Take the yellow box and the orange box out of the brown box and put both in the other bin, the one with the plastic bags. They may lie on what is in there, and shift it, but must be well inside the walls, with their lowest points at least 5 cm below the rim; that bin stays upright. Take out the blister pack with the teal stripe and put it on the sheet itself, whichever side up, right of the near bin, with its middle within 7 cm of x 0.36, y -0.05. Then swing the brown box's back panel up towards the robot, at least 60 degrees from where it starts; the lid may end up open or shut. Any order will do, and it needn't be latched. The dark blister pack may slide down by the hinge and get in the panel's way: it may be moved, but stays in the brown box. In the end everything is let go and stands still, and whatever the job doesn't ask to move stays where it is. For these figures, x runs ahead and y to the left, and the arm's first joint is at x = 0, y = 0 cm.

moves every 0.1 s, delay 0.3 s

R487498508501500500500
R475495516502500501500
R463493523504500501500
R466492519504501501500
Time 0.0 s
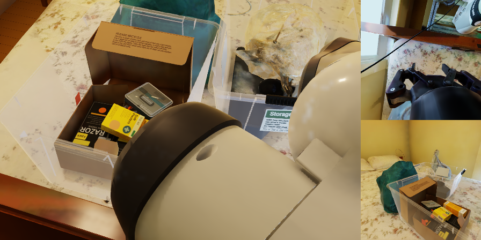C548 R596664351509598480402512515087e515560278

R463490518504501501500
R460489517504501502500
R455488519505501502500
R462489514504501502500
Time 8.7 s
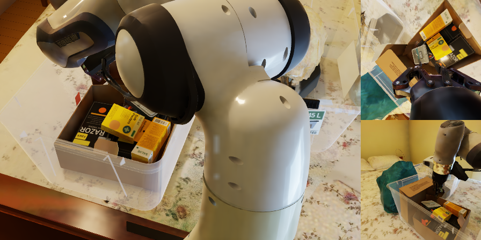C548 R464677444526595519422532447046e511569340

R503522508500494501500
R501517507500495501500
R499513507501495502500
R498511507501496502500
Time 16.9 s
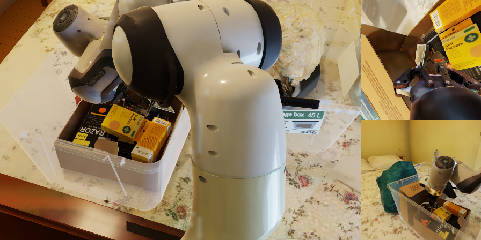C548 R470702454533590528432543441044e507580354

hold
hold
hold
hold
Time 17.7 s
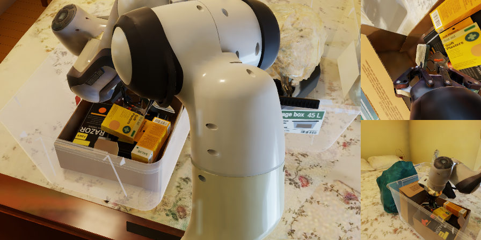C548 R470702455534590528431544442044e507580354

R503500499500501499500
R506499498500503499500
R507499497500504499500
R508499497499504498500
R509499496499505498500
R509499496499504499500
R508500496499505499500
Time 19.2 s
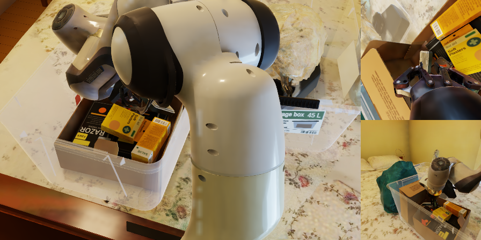C548 R477702453542588523428548449044e507580355

R506506497498504501500
R505508498498503501500
R504508499
R503509499
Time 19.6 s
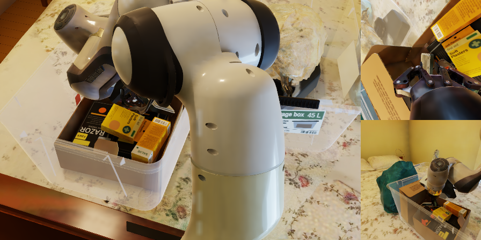C548 R479702452544587521427548452044e507581355

R503509500
R502507500
R502508500
R503509501
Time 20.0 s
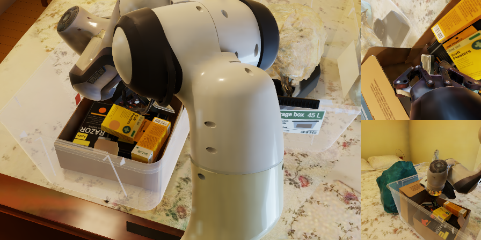C548 R480704452545587519427548452044e507582356

R502507501
R502508502
R502509503
R501507503
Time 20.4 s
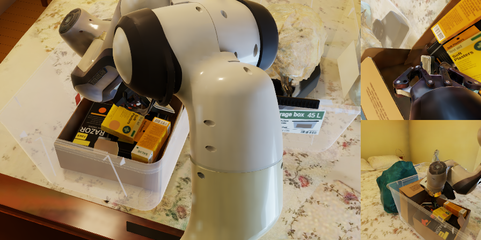C548 R481706452545587518426548452044e507582357

R502508504
R502509505
R501508505501499503500
R500506505501499503500
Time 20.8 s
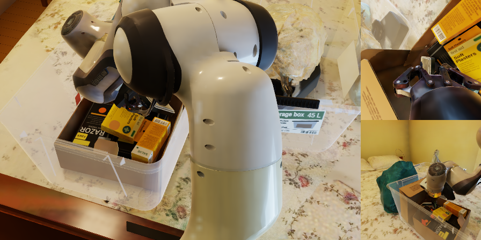C548 R482707452546587517426548453044e507583357

R499504504501499503500
R499503504501499502460
R499503504501499502460
R499503504501499502460
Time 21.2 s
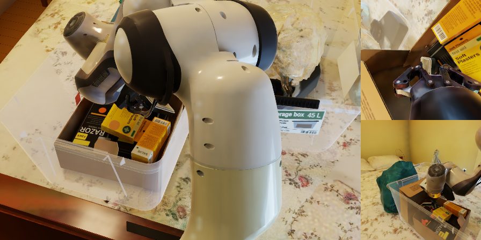C548 R483709452546587517426548453044e507584358

R499503504501499502471
R499502504501499502481
R498503503501499502483
R498504501501498502483
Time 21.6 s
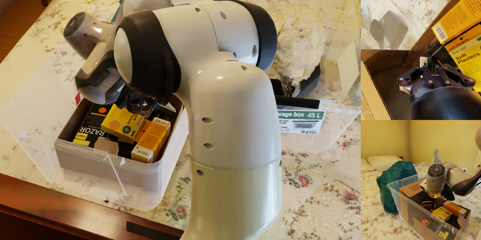C548 R483709452546587517426548453018e507584358

R497504500501498502484
R500500500500500500490
hold
hold
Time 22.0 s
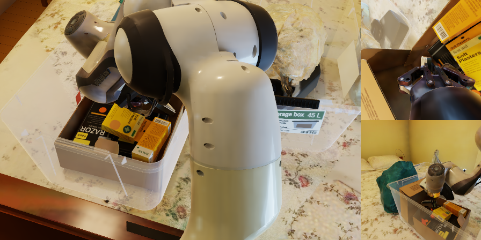C548 R483708453546587517426548453016e507584358

hold
R499501498
R499502497
R499502497
R499502497
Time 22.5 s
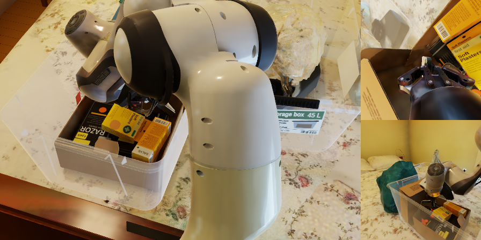C548 R484708453546587518426548454016e507584358

R499502497
R499502497
R499502497
R499502497
R499502497
R499502497
R499502497
R499502497
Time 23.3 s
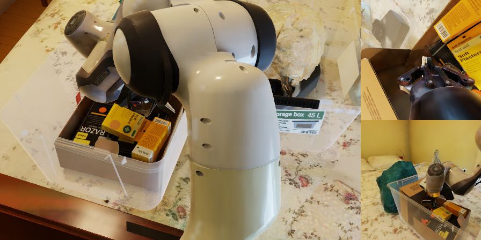C548 R484708453546587518426549453016e507584358

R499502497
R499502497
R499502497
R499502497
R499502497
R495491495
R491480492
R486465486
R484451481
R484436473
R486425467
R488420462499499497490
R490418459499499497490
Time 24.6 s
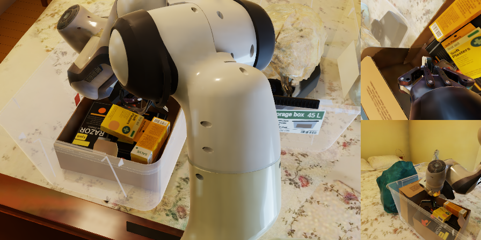C548 R478703452544588518424547454015e506581355

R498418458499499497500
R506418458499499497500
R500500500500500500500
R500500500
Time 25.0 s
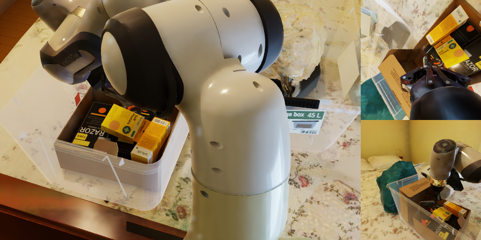C548 R471683444543588518424547454000e506573345

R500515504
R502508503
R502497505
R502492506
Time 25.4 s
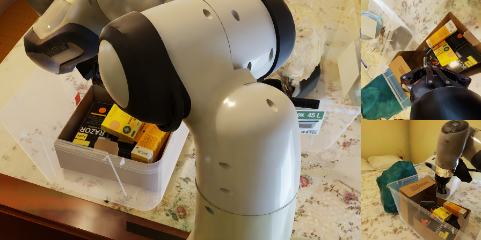C548 R470674440543589518424546454000e507568338

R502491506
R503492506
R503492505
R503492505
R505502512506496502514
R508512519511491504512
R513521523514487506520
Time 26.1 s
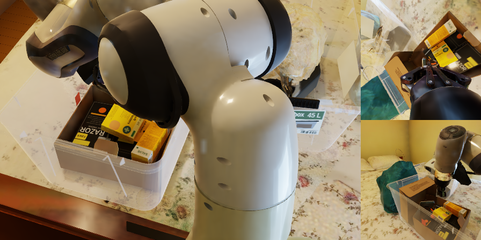C548 R470677439543589517424545453000e506569340

R518526521516485506511
R519525518515486505519
R518521514513488504509
R514515510510491503508
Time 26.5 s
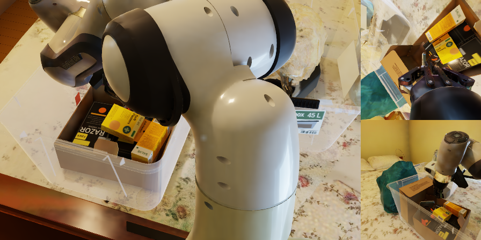C548 R469682446535589528426545450019e508569340

R510511509506495502500
R507509508504497501500
R506508509503499500500
R505507509
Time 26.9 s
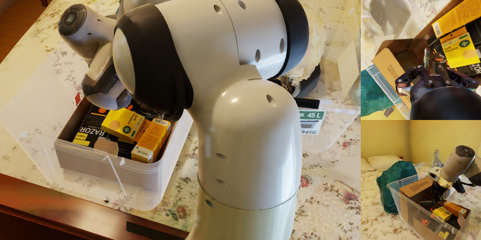C548 R473691450526587541429546447033e510570341

R506506509
R505505511
R505504512
R504504513
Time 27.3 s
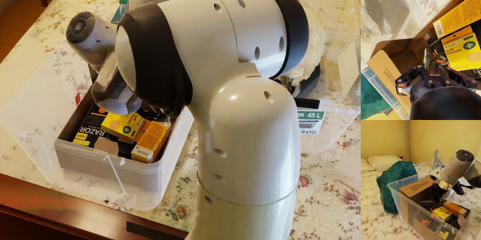C548 R474695451525587542429546447033e511571343

R503502513
R502500512
R502497511
R502495510
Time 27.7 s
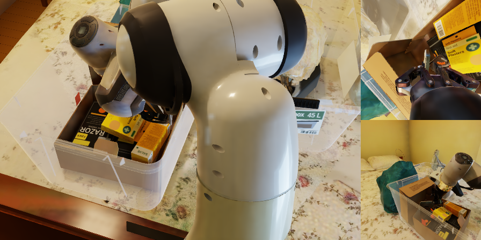C548 R475697452525587542429546447033e511572345

R502495509
R502495509
R502495509
R502495509
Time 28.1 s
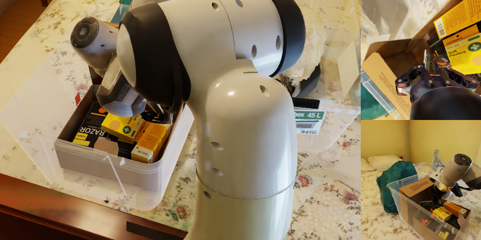C548 R476698452525587542429546447033e511572346

R502495509
R502496508
R501497505
R501499503
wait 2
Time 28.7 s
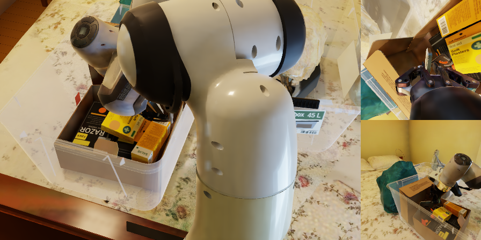C548 R476697454525586544429547447033e511573346

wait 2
R501502497499500500500
R502504495498500500500
R503505494497500500500
R504506493496501500500
R504507491496501499500
R503506491496501499500
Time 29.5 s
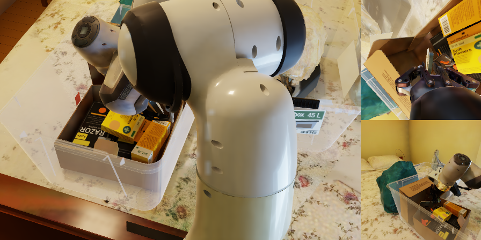C548 R477697455525586544429547447033e511573346

R503507490495501499500
R504508490495501499500
R505507490495501499500
R505507492495501499500
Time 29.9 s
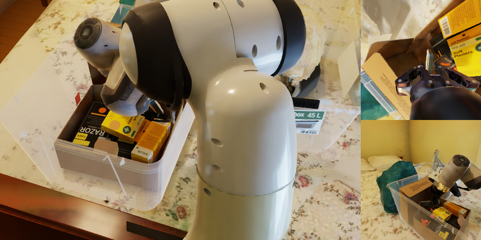C548 R477699454525587543429547447033e511573347

R505508494496501499500
R504506495496500499500
R503507496497500499500
R503507498497500499500
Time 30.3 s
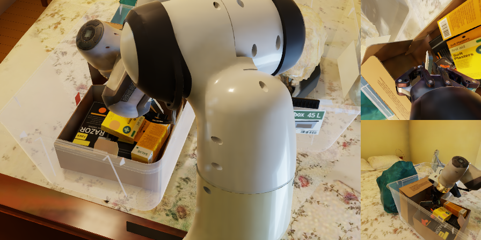C548 R478701454526587542429546447033e511574348

R502506499
R503506501
R504507502
R504506502
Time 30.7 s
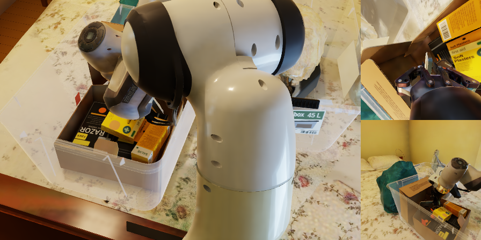C548 R479703453526588540428545447033e512575349

R504507502
R504507503
R503506503
R503506504
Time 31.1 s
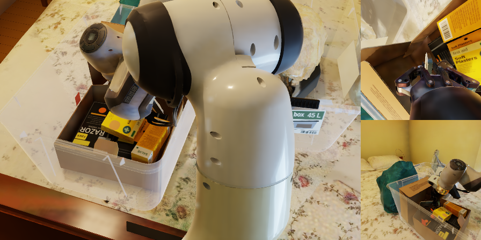C548 R480705454526588539428545447033e512576350

R503507504
R503506503
R502504503
R501502502
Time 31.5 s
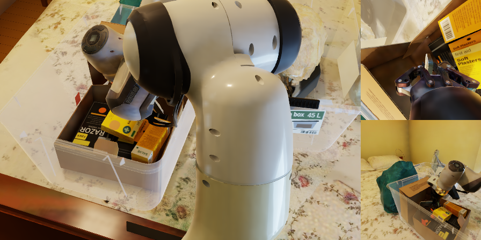C548 R480707454527588539428545447033e512577352

hold
hold
R500500500500499500467
R500500500500499500467
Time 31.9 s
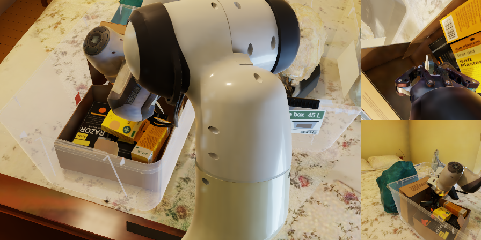C548 R481708455527588539428545447033e512578353

R500500500500499500471
R500500499500499499482
R500500499500499499485
R500499499500499499485
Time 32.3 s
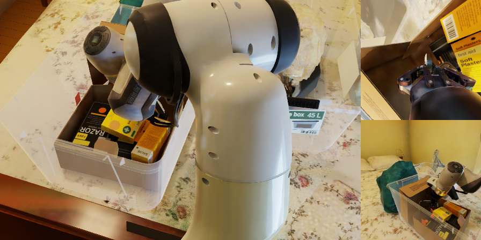C548 R481708455526588539428545447017e512578353

R500499499499500500485
hold
hold
hold
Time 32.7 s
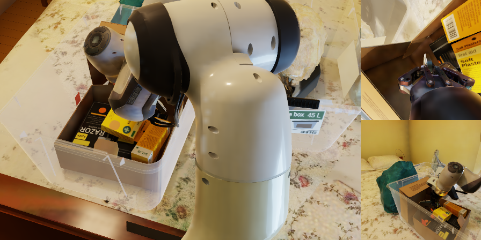C548 R481709455526588539429545446015e512578353

hold
hold
hold
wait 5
R498487496
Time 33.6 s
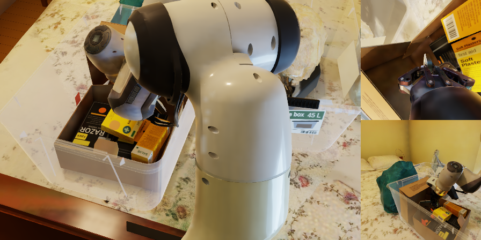C548 R481708455526589538428544446015e512578353

R495474494
R492457486
R491442479
R492433467
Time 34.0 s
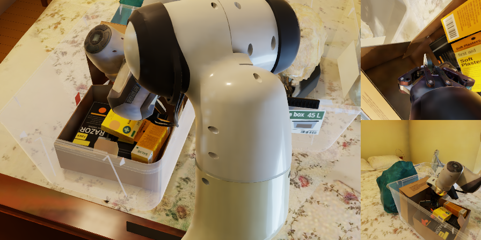C548 R481708455526589538428544446015e512577352

R494428457500500497490
R496427448500500497490
R497427443500500497490
R503426443500501497490
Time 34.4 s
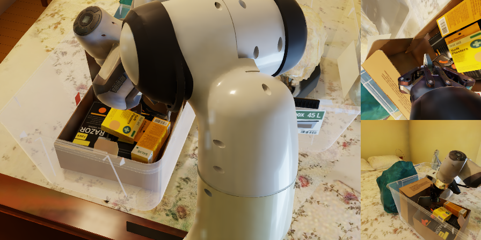C548 R475694453524589539428543446015e511572344

R509426445500501496490
R518424451500501496490
R525423457501501496490
R533426459501501497490
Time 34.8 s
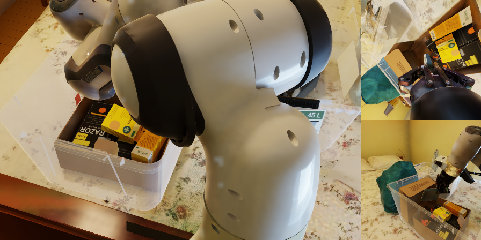C548 R471673441523589538428542445015e512563326

R538429458501501497490
R543445458500505496490
R545459458499509495490
R541474462499511495490
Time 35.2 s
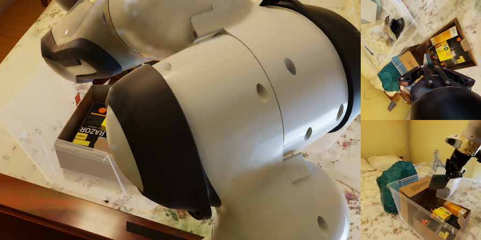C548 R475650432524589539428543445015e514558306

R541486463499514494490
R543493464499516494490
R544497465500518494490
R547499465500520493490
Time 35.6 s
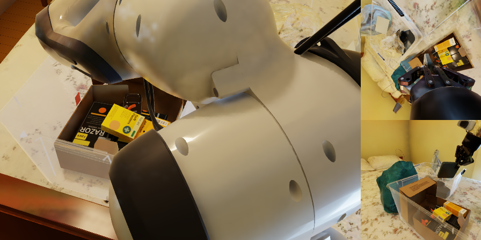C548 R486637423529588537426545450015e517558292

R549500464501521493490
R551500464501521492490
R539499472502516493490
R540498472502516493490
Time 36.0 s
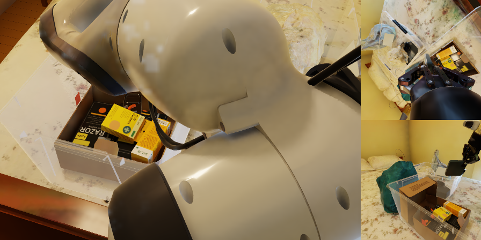C548 R497636415537588530422547459015e517559285

R543498471502517492490
R549498467502519491490
R540497474502515491490
R541496473503516491490
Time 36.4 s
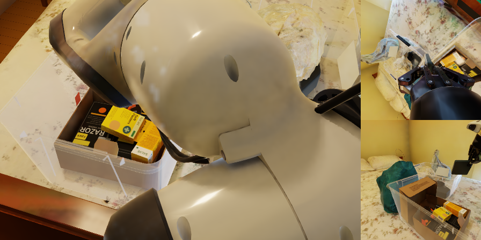C548 R506637408544587522418549470015e517560281

R543496471503517490490
R549496468502519489490
R541496475502515490490
R542497474502516490490
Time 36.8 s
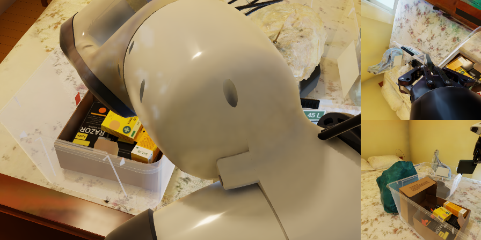C548 R516638401549586515416551481015e516561277

R544498472502517490490
R547499469502519489490
R550503467502521489490
R550506466502522488490
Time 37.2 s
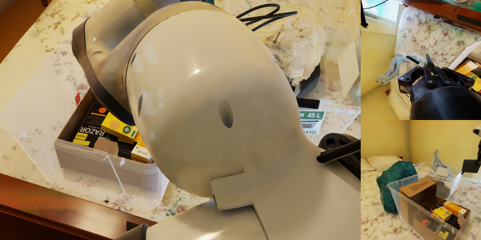C548 R525638395554584507417555491015e515562274

R545507470502520489490
R543512472502518489490
R542517473501516490490
R540518474501514490490
